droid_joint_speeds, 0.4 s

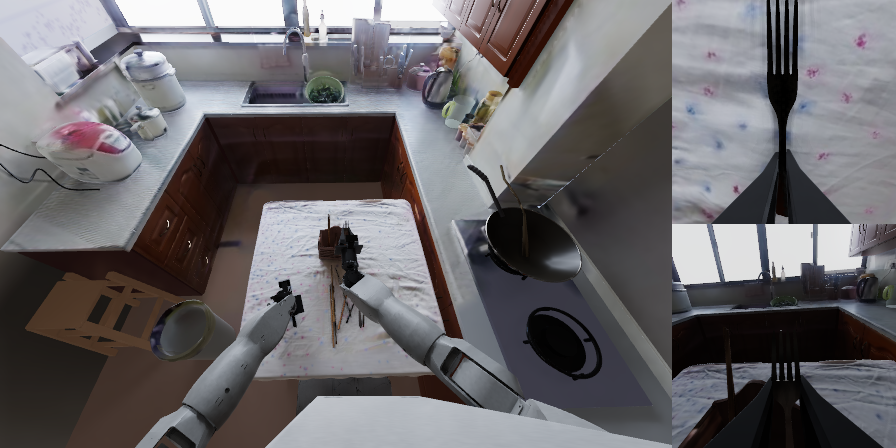R joints -16 -11 51 62 -23 28 -34, 651 14 211, 100 8 3, 9 -99 -6, 21. L joints -6 26 -28 -84 77 39 -50, 396 230 17, 16 4 -99, 28 -96 0, 7. Torso joints -40. Base. Head 0 55. Camera 161 58 963, 57 -1 -82, 0 -100 1

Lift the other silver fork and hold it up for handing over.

[0.02, 0.15, -0.07, -0.36, 0.07, 0.22, 0.11, 1.00, 0.02, 0.05, -0.06, -0.02, 0.08, -0.05, -0.03, 1.00, 0.000, 0.000, 0.000, 0.000, 0.00, 0.00]
